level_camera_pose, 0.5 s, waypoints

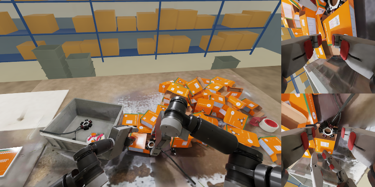R 77 698 384, -13 97 19, -11 17 -98, 98. L -44 695 438, 34 71 61, -36 70 -61, 46. Base. Camera 768, 0 63 78, 100 0 0
R519675346487597519489517402098 L489674360534571561464570439046 B500500500

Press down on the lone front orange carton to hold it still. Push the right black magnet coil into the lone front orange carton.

R520667345471594515453499412101 L489674360534571561464570439050
